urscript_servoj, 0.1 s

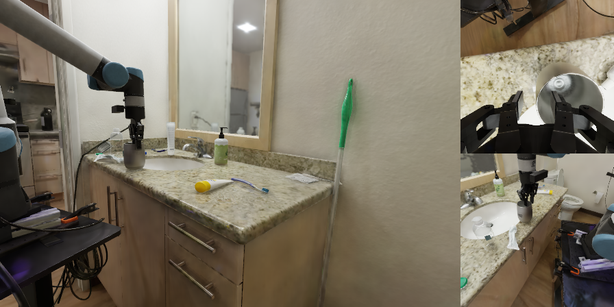R joints -219 -94 123 -119 -93 181, 395 -168 105, -3 -4 -100, 64 76 -5, 36. Camera -440 -732 230, 97 20 -15, 21 -98 3
servoj([-3.8272, -1.6492, 2.1466, -2.0689, -1.6255, 3.1551])
rq_move(146)

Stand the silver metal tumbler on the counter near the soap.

servoj([-3.8273, -1.6461, 2.1491, -2.0739, -1.6255, 3.1547])
rq_move(254)
